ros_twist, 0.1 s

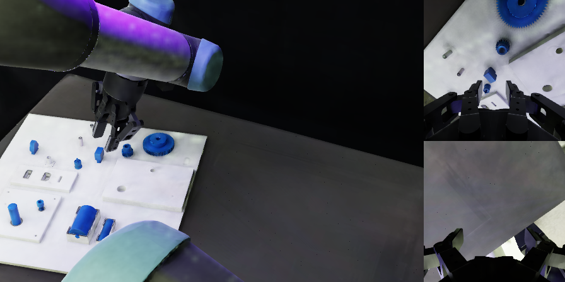R 328 -248 311, -1 1 -100, -67 -75 0, 85. L 536 377 72, -21 30 -93, -50 -85 -16, 35. Camera -317 -148 911, 71 26 -66, 34 -94 0

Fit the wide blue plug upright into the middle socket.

right_twist: {linear: {x: 0.000, y: 0.000, z: 0.000}, angular: {x: 0.00, y: 0.00, z: 0.00}}
right_gripper: {position: 0.085}
left_twist: {linear: {x: -0.005, y: 0.023, z: -0.010}, angular: {x: -0.31, y: -0.46, z: 0.96}}
left_gripper: {position: 0.024}
